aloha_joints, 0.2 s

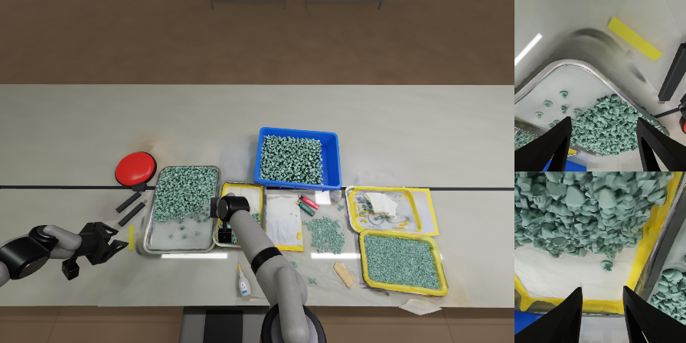R joints -61 13 -71 -53 -68 -38 -39, 554 -72 62, 30 -1 -95, 0 100 -1, 34. L joints -75 54 -94 -86 -111 -31 16, 431 260 124, 26 -22 -94, 65 76 0, 54. Camera 338 -176 791, 45 0 -89, 1 -100 0
[-1.309, 0.948, -1.633, -1.495, -1.942, -0.536, 0.278, 0.60, -1.061, 0.233, -1.245, -0.933, -1.180, -0.659, -0.680, 0.38]

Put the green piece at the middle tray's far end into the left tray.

[-1.309, 0.948, -1.633, -1.495, -1.942, -0.536, 0.278, 0.61, -1.047, 0.204, -1.228, -0.892, -1.208, -0.673, -0.662, 0.37]
